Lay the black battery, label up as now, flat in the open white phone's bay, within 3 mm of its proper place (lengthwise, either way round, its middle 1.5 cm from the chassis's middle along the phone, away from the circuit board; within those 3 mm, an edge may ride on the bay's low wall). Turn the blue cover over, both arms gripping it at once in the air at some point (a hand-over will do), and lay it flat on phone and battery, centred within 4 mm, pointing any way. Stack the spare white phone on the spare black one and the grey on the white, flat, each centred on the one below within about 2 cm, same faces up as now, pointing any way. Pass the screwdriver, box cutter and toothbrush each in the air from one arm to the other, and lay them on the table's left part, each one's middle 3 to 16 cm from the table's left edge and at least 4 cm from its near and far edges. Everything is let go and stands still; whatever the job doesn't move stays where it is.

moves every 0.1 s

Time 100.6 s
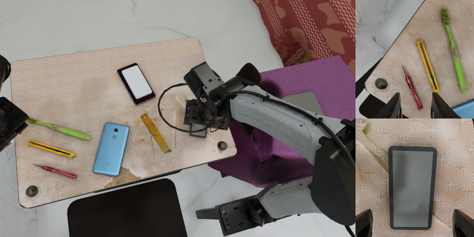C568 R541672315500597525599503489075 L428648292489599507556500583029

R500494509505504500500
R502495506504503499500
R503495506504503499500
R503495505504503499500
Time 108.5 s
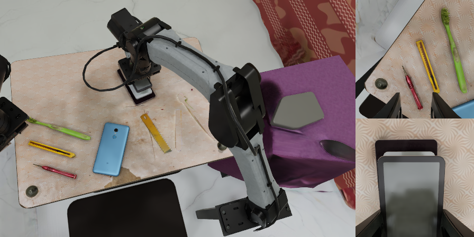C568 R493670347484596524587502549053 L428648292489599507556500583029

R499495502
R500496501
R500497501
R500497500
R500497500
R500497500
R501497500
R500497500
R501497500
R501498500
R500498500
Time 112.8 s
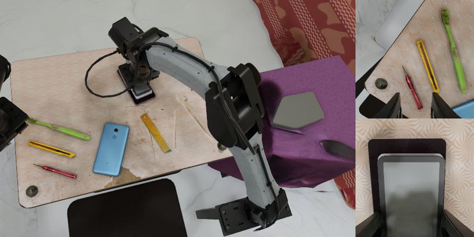C568 R492677347483595524587503549053 L428648292489599507556500583029

R501500500499500500514
R500500500499500500513
R500500500500500500510
hold
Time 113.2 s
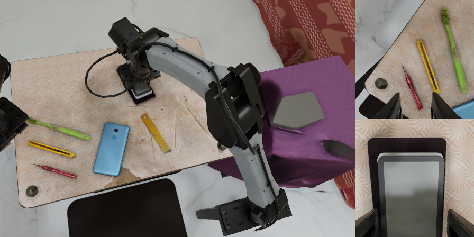C568 R492677347483596524587503549065 L428648292489599507556500583029

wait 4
R500498500
R500496500
R500483500
R500470500
R500456501
R502450499
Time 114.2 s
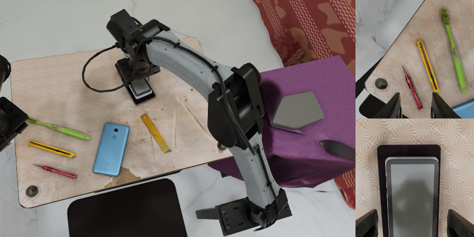C568 R491670348483595525587503549065 L428648292489599507556500583029

R512449491500499500500
R522450483499498500500
R535450474500495500500
R543450468502493502500
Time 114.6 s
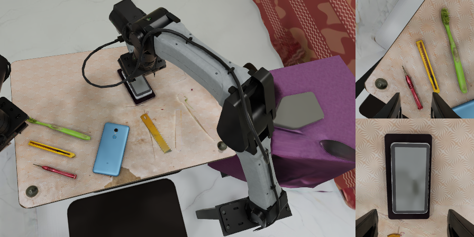C568 R497658342483596523586503551065 L428648292489599507556500583029

R551458466503492502500
R553465469504491504500
R550473471505490505500
R548478471505489505500
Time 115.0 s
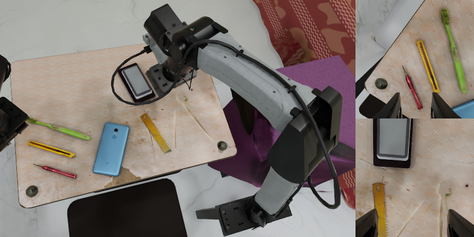C568 R515649330481596521582504557065 L428648292489599507556500583029

R546483471506489505500
R546487470506488505500
R544493471506489505500
R541496473506489505500
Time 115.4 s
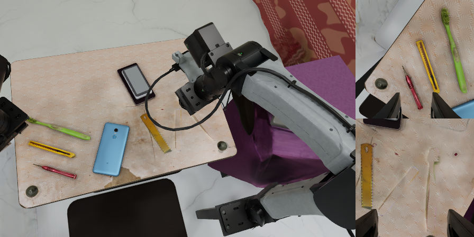C568 R532647318477595522577504563065 L428648292489599507556500583029

R531498480505490504500
R523498485504491504500
R511497493504493503500
R505498496503495503500
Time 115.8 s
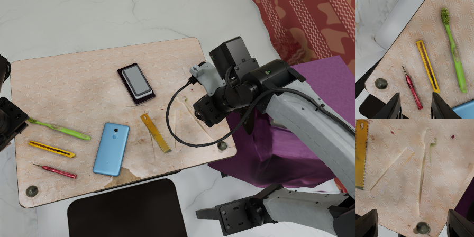C568 R540648313474594522573504568065 L428648292489599507556500583029

R500497499503496503500
R500497501502498503500
R500496501502498502500
R500496501502499502500
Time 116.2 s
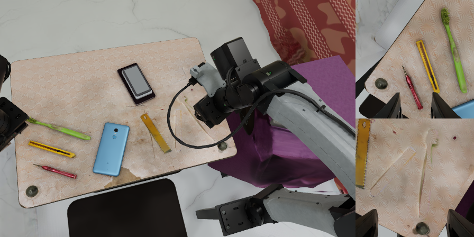C568 R540648313473594522572505570065 L428648292489599507556500583029

R500496501502499502500
R500498500
hold
hold
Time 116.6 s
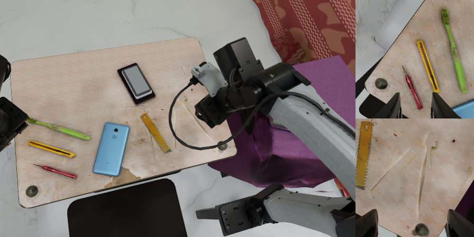C568 R540647313471593523571505570065 L428648292489599507556500583029

hold
hold
hold
hold
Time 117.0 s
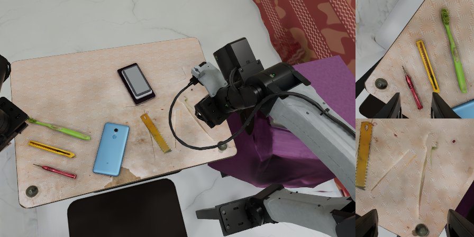C568 R540647313471593523571505570065 L428648292489599507556500583029

hold
hold
hold
hold
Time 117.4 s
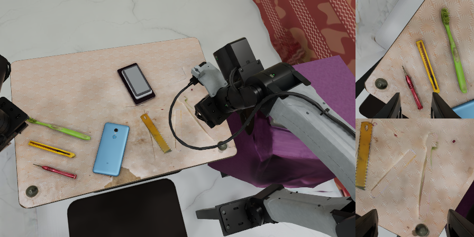C568 R540647313471593523571505570065 L428648292489599507556500583029

hold
hold
hold
hold
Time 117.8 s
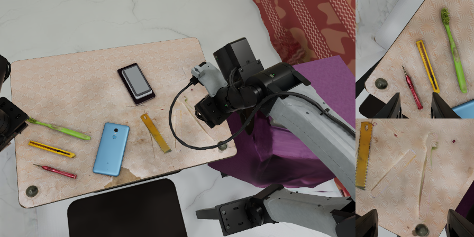C568 R540647313471593523571505570065 L428648292489599507556500583029

done
